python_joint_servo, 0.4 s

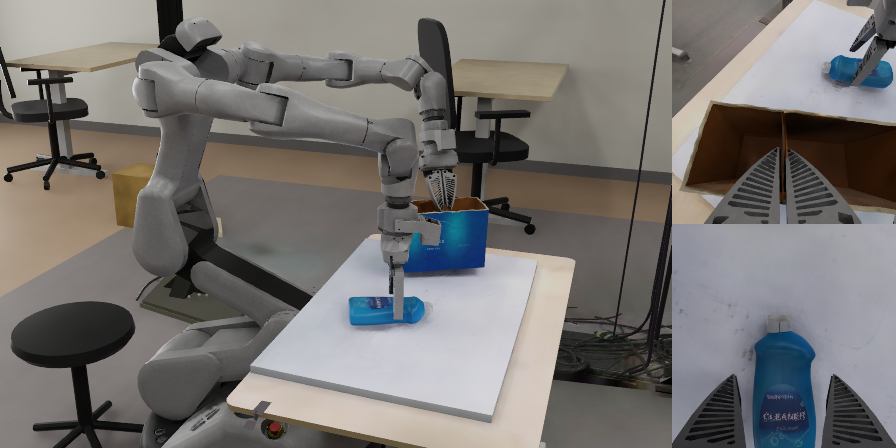R joints 20 -18 -112 -52 139 -70 -33, 550 -115 46, 0 1 -100, 36 -93 -1, 118. L joints -2 64 69 -101 -41 60 -48, 587 213 165, 25 -38 -89, -84 -54 -1, 4. Camera 972 -1665 822, -32 88 -34, 94 34 0
right.servo_j([0.354, -0.306, -1.947, -0.909, 2.423, -1.225, -0.576])
right.gripper.move(0.118)
left.servo_j([-0.038, 1.115, 1.211, -1.763, -0.714, 1.047, -0.846])
left.gripper.move(0.004)

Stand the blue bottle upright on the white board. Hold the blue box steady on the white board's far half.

right.servo_j([0.330, -0.289, -1.955, -0.889, 2.376, -1.203, -0.533])
right.gripper.move(0.120)
left.gripper.move(0.002)
